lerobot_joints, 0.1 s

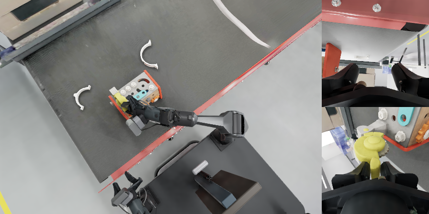R joints 47 99 -96 -20 37 -46, 394 48 275, 72 43 -54, -61 3 -79, 17. L joints 7 10 -9 -1 33 -4, 170 286 111, 87 2 -49, -7 100 -7, 54. Camera 165 47 1021, 18 -15 -97, -64 -77 1
{"right_j1.pos": 46.6, "right_j2.pos": 99.3, "right_j3.pos": -95.7, "right_j4.pos": -20.1, "right_j5.pos": 36.7, "right_j6.pos": -46.2, "right_grip.pos": 19, "left_j1.pos": 6.5, "left_j2.pos": 9.5, "left_j3.pos": -8.8, "left_j4.pos": -0.8, "left_j5.pos": 33.1, "left_j6.pos": -3.8, "left_grip.pos": 63}

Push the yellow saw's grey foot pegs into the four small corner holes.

{"right_j1.pos": 46.7, "right_j2.pos": 100.1, "right_j3.pos": -97.4, "right_j4.pos": -19.6, "right_j5.pos": 38.2, "right_j6.pos": -46.9, "right_grip.pos": 0, "left_j1.pos": 7.7, "left_j2.pos": 13.8, "left_j3.pos": -8.4, "left_j4.pos": 2.2, "left_j5.pos": 25.8, "left_j6.pos": -2.3, "left_grip.pos": 64}
